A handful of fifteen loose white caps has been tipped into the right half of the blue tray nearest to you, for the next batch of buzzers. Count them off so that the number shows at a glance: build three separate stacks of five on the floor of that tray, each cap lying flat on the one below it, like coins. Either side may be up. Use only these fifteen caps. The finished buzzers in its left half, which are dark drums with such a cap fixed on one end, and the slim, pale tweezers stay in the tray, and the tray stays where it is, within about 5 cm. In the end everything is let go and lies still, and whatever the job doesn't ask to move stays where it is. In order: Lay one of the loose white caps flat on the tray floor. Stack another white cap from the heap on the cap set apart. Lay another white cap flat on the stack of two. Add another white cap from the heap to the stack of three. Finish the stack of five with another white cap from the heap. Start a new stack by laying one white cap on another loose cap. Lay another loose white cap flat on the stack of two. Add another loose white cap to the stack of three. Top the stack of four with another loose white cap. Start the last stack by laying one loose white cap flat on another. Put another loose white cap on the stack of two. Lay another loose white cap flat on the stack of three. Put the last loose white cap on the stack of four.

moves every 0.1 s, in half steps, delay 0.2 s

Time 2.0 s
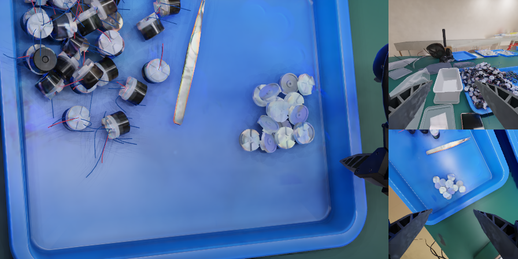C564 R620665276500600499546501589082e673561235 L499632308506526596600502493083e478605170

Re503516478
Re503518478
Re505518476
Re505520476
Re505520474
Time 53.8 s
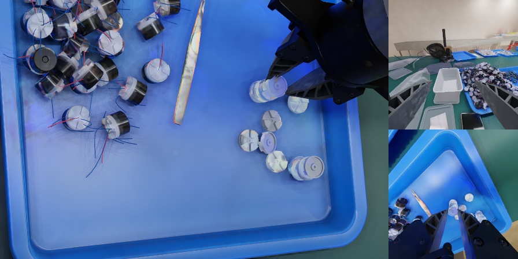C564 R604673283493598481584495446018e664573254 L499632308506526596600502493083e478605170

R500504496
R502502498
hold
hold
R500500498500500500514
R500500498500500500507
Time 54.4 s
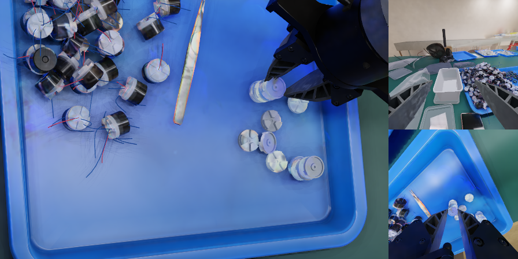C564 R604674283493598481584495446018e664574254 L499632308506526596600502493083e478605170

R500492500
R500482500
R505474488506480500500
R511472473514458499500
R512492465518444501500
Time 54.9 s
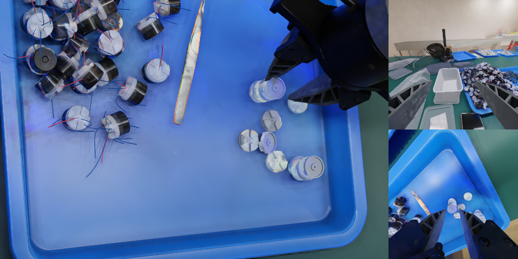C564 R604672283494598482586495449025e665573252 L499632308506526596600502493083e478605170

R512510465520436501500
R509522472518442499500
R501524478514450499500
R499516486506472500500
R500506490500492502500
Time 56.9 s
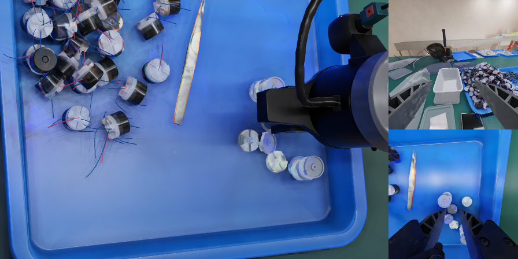C564 R607679277499600500600501504025e667573247 L499632308506526596600502493083e478605170

R498502502500502498484
R498502500500500500491
R498502500500500502492
R498500500500500500492
R500500500500500500492
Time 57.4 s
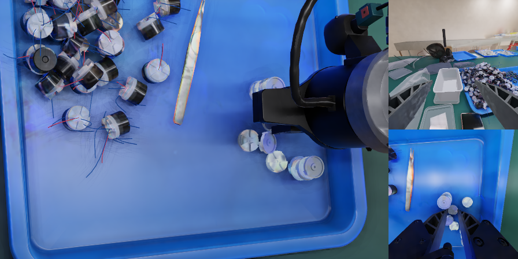C564 R607680277500600500600500504018e667573248 L499632308506526596600502493083e478605170

hold
R500494500
R500486500
R506472504500488500490
R511462512500476500490
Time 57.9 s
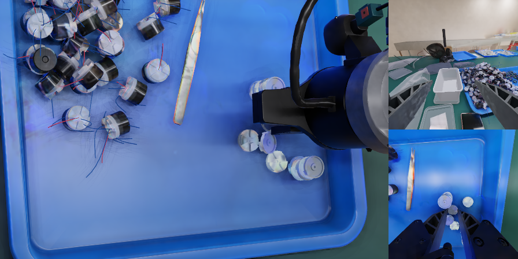C564 R607680276500600500600500504018e667573247 L499632308506526596600502493083e478605170

R525466525502470498490
R536474534504464498490
R533484530504468498490
R527492523502474498490
R513496513502486500490
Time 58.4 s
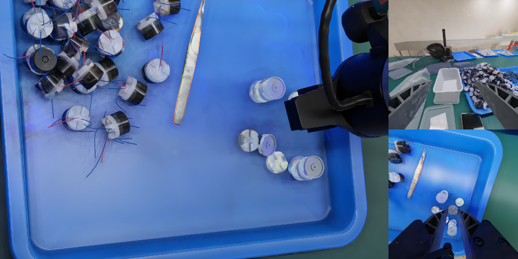C564 R611674279501600499596500529018e669569244 L499632308506526596600502493083e478605170

R506496508
R502498504
R500498504
R500498504
R500498504
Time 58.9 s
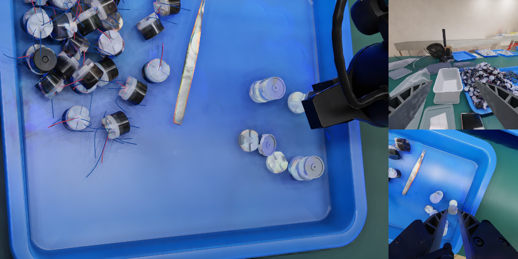C564 R614673281501600500593499538018e670568243 L499632308506526596600502493083e478605170

R500498504
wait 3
R500512500
R500526500
R498530494
R498526492
R498516494498498500506
R500510494
R498506494
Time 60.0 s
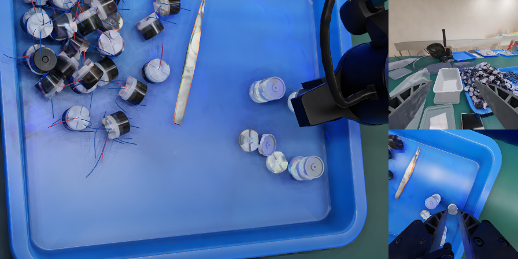C564 R614677282501600501593499537018e669570245 L499632308506526596600502493083e478605170

R500504494
R500504496
R500504496
R500502496
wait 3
R498500498500500500514
R498500498500500500507
R500490498500480500500
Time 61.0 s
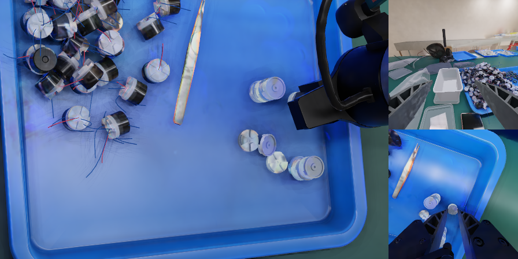C564 R614678281501600500593499538020e669570245 L499632308506526596600502493083e478605170

R500482500500460500500
R493478484500444502500
R486478465500434502500
R481486445498432500500
R477492439500432500500
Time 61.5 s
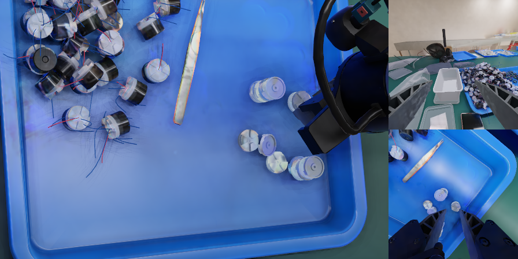C564 R612675279500600500575500566025e669569244 L499632308506526596600502493083e478605170

R480496451498440500500
R486496465498450500500e495478520
R493496488500474500500e495482518
R496494504502492500500
R498498508
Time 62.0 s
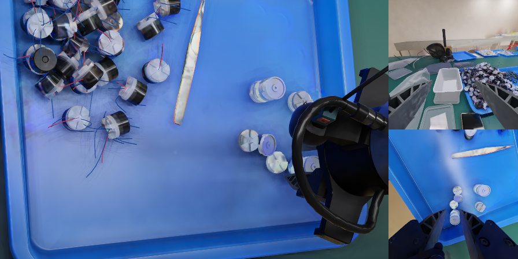C564 R608674266500600499532501595025e670566245 L499632308506526596600502493083e478605170

hold
hold
R500514502
R500528502
R500532498
R500526496
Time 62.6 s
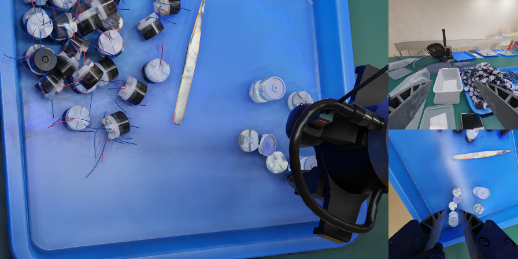C564 R608675267500600500531500595025e669566246 L499632308506526596600502493083e478605170

R500516498
R500510498e493490516
R500504498500500502484e493486518
R500500504502498500484
R500498506502500500491
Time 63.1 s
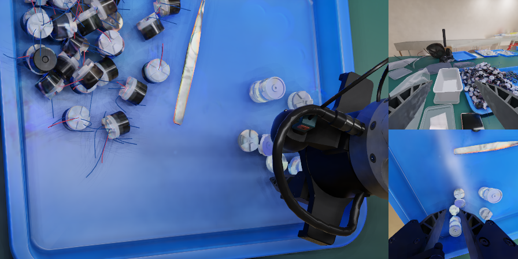C564 R608680266500600499531501595022e667567250 L499632308506526596600502493083e478605170

R498498502500500500492
R500500500500500500492
R500500500500500500492
hold
R500492500
R500486500
R502474506
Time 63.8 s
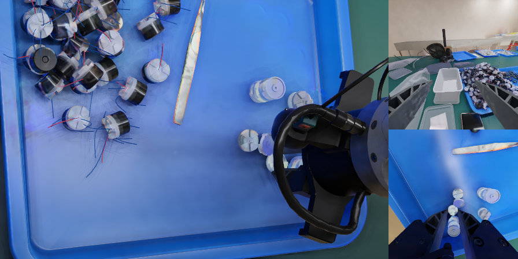C564 R608680267500600500530500595018e667566251 L499632308506526596600502493083e478605170

R507464512
R514464533e504466496
R523468553e500462504
R525478567
R523488567
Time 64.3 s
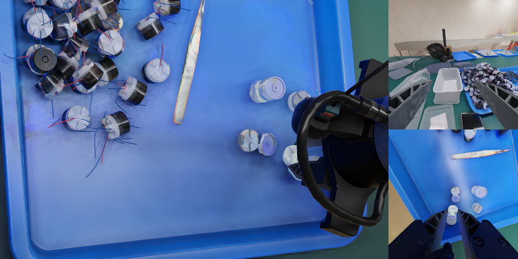C564 R609673269500600498530502595018e668562249 L499632308506526596600502493083e478605170

R518496545
R514500531
R507500516e493486514
R502500508e493488512
R502498506
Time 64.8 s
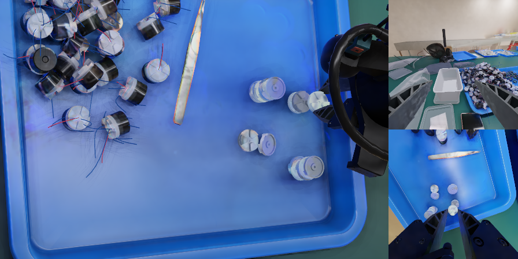C564 R614671280500600500530500595018e667557251 L499632308506526596600502493083e478605170

R500500502
hold
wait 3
R500514500
R500526500498500502490
R502528500
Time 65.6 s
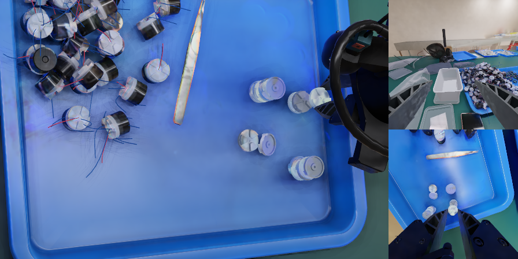C564 R614672281500600500530500595018e666556253 L499632308506526596600502493083e478605170

R502522500
R500514500500500500506
R498508500e489490517
Re491488514
R502498504
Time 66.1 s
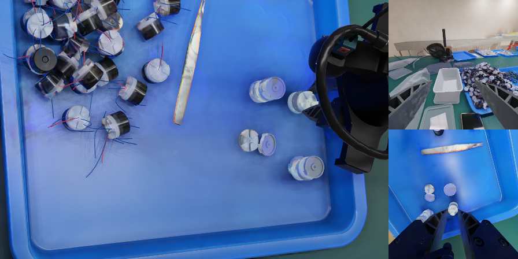C564 R614677281499600499531501595018e665558255 L499632308506526596600502493083e478605170

R502498504
hold
hold
R500500500500502500514
R500498500500502500507
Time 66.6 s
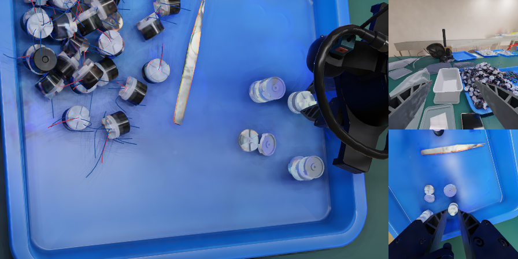C564 R614677281499600499530501595018e664557257 L499632308506526596600502493083e478605170

R500492500502500506500
R498484500505500512500
R495480488505502518500
R487476479505502522500e531490436
R487482477505502526500e529498431
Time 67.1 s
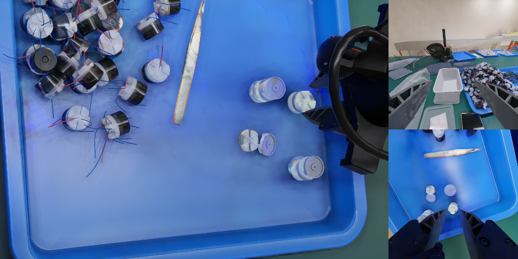C564 R613675281494600501530501595025e666556252 L499632308506526596600502493083e478605170

R489490482507502526500
R485498473507504524500
R476502457507504524500
R478506461505502522500
R485508475503504520500
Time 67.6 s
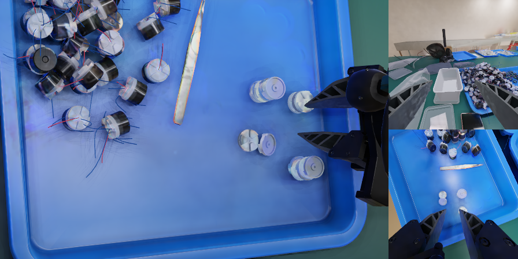C564 R609672275473596507529501596025e673557237 L499632308506526596600502493083e478605170

R496506490500502510500
R502504492
hold
hold
hold
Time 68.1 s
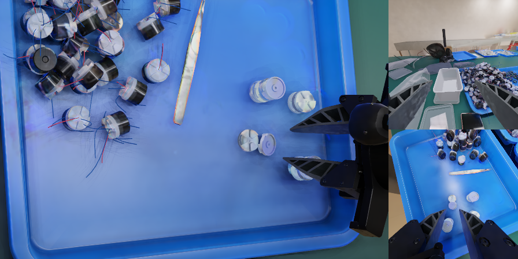C564 R607673271463592509530502595025e674560229 L499632308506526596600502493083e478605170

hold
R494516500
R488528503
R492532496
R492526496
R494516498
R496508498
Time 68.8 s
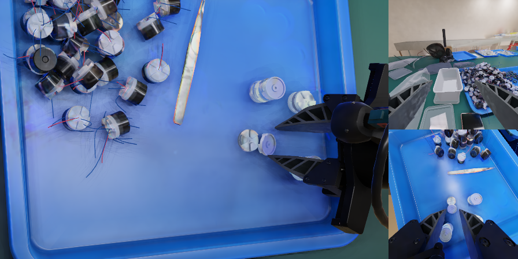C564 R605678271463592510531502595025e672558239 L499632308506526596600502493083e478605170

R498504500500500500484
R498502502500500500484
R498500502500500500491
R500500502502500500492
R500500502502500500492
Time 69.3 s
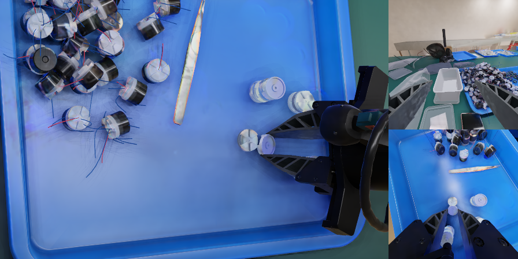C564 R605679271463593509530503595018e671558242 L499632308506526596600502493083e478605170

R500500500500500500492
hold
R500490500498500492490
R500482500495500482490
R503462514495500476490
R509448524495498472490
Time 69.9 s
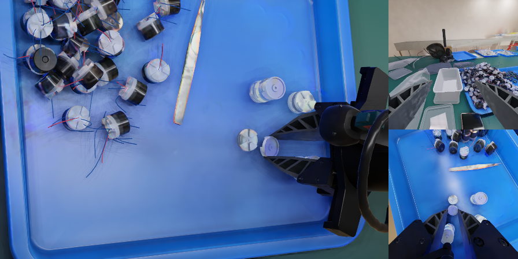C564 R605679270468594508531503595018e671558243 L499632308506526596600502493083e478605170

R522454545495498472490
R533468559495498472490
R535486554497498472490
R524494539497498476490
R511500518497498486490
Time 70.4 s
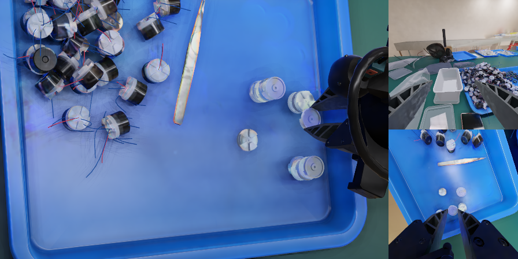C564 R612670277492600501532502595018e668553249 L499632308506526596600502493083e478605170

R502500508
hold
hold
hold
R500512502
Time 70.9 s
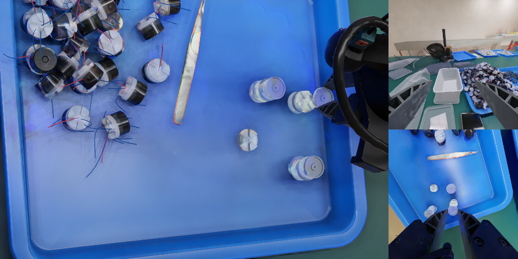C564 R614670281500600499531501595018e664552256 L499632308506526596600502493083e478605170

R502524502
R502528498
R502524498e483500525
R500514498500498500506e483494523
R502506500
hold
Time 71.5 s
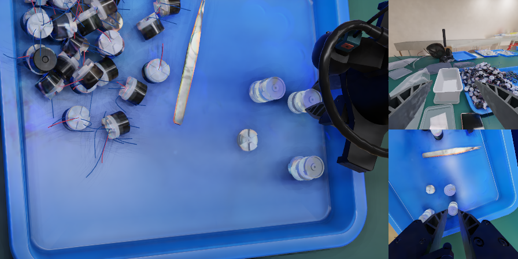C564 R614675281500600499531501595018e662553259 L499632308506526596600502493083e478605170

hold
hold
hold
R502500500500500500514
R502500500500500498507
R500492500
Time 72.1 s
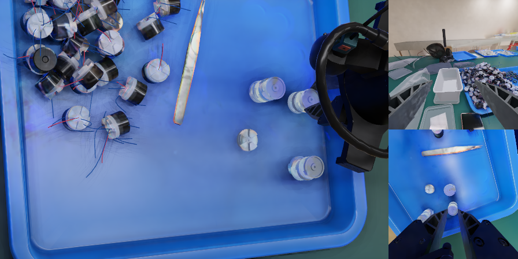C564 R614675281500600500530500595020e661552260 L499632308506526596600502493083e478605170

R498482500
R486476493e496480502
R475476483e494480506
R467484480
R467492478
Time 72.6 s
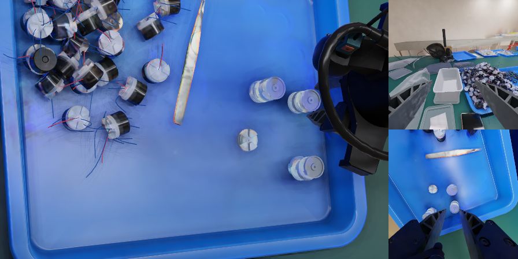C564 R612672280501600499531500595026e661550261 L499632308506526596600502493083e478605170

R457502470500500502500
R446508463e474512533
R458514468e468508538
R475518481
R492512490
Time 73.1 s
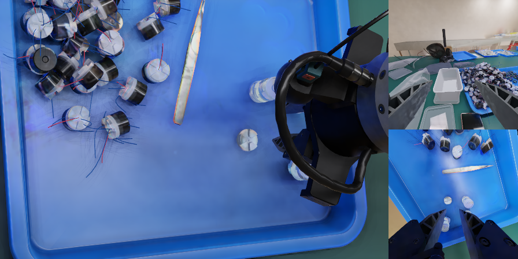C564 R603672274500600500532500595026e658552265 L499632308506526596600502493083e478605170

R496504496
hold
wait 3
R500514500
R500530500
R500532498
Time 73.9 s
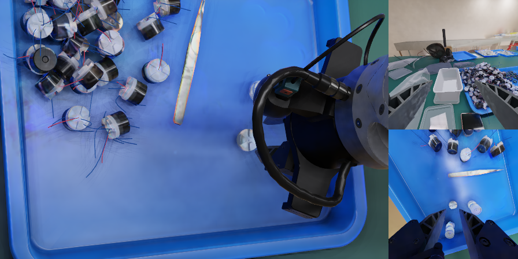C564 R601674272500600500531500595026e655553268 L499632308506526596600502493083e478605170

R500526498
R500516500
R500508500e488496511
R500504500500498502483e488492511
R502502500500498500483
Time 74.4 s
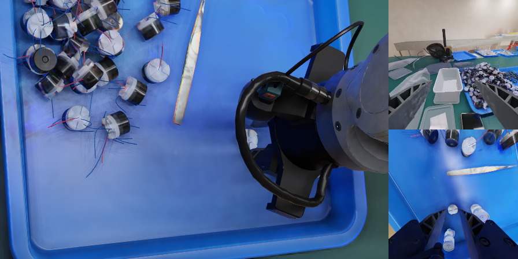C564 R600680272500600500531500595026e653557271 L499632308506526596600502493083e478605170

R502500502500498500491
R502500502500500500492
R502500500500500500492
R502500500500500500492
hold
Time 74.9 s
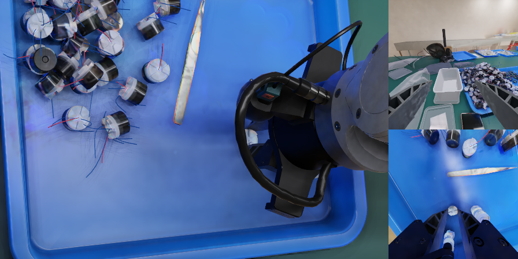C564 R600680272500600500530501595018e652555272 L499632308506526596600502493083e478605170

hold
R500492500
R500484500
R504468502
R506456504
R523450521
R542450534
R552468544e515448469
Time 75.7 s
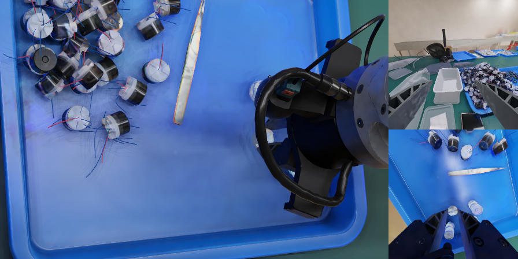C564 R602674272500600499530501595018e654551269 L499632308506526596600502493083e478605170

R554484545e507460480
R544494536
R529496527
R513498511
R506500506
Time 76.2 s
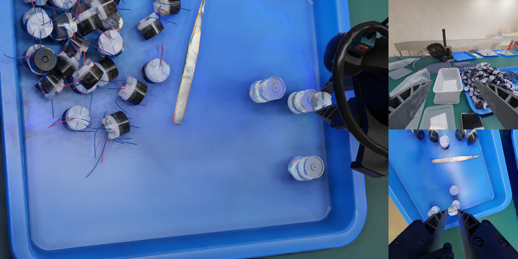C564 R613668280500600499530501595018e657542263 L499632308506526596600502493083e478605170

hold
hold
R500512500
R498526500
R498526500
R498522498
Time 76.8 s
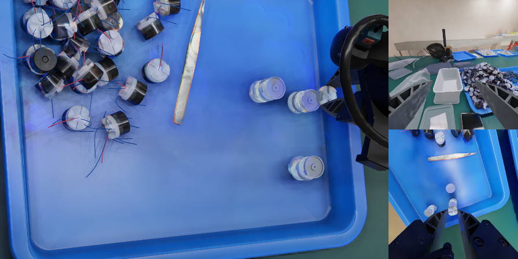C564 R614670281500600500531500595018e657542263 L499632308506526596600502493083e478605170

R498514500500500502506
R498508498
hold
hold
hold
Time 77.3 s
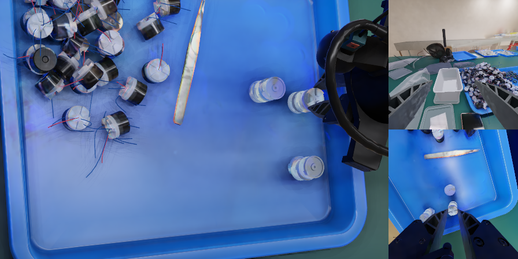C564 R614674281499600500531501595018e657545265 L499632308506526596600502493083e478605170

hold
R500500500500500500514
R500500502500500500507
R500490502
R498482500
R500464502500500498524
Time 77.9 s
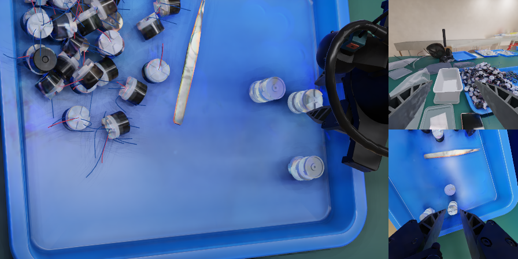C564 R614673281499600500531501595027e657544264 L499632308506526596600502493083e478605170

R504450502500500498525
R513434511502500500515
R523424519
R538438532
R548458540
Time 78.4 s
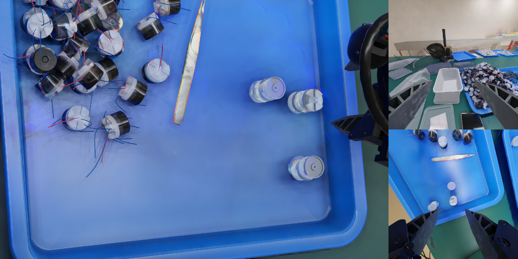C564 R615663281500600498530502595049e659538259 L499632308506526596600502493083e478605170

R544478534
R531490525
R517498511
R506498506
hold
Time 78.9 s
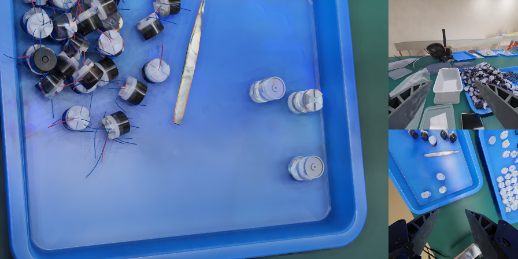C564 R624656287499600500530500595049e661531253 L499632308506526596600502493083e478605170

hold
hold
hold
hold
hold
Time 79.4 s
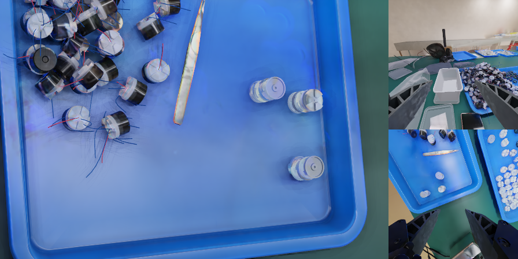C564 R625656288500600500530500595049e660531253 L499632308506526596600502493083e478605170

hold
hold
hold
hold
hold
